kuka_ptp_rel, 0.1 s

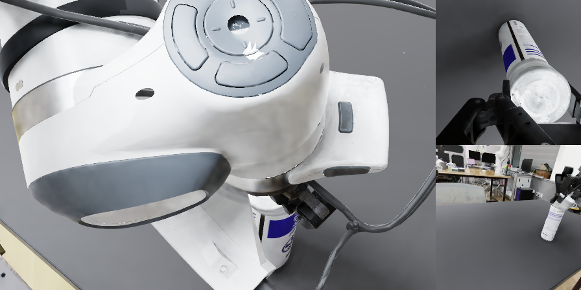R joints 8 -20 -31 -167 11 163 -30, 381 -115 193, 30 11 -95, 5 99 13, 58. Camera 122 -291 739, 39 37 -84, 69 -72 0

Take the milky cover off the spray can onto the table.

PTP_REL {A1 -1.86, A2 -2.34, A3 3.49, A4 1.36, A5 -1.79, A6 -4.58, A7 3.71}
GRIP(17.6)
